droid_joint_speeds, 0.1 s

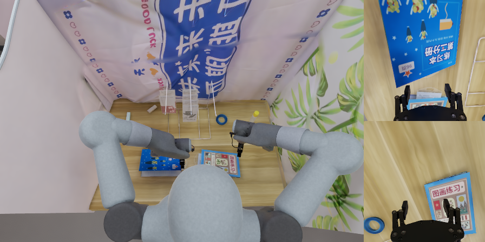R joints 109 35 -137 -103 -114 -60 -27, 359 -236 119, -5 -20 -98, -97 26 0, 71. L joints -102 20 130 -112 88 -51 -3, 292 71 96, 1 -2 -100, 100 8 1, 70. Camera 35 54 1211, 39 2 -92, 5 -100 -1

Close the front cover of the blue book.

[0.00, 0.00, 0.00, 0.00, 0.00, 0.00, 0.00, 0.00, 0.11, 0.07, 0.19, 0.04, 0.21, 0.17, 0.01, 0.00]
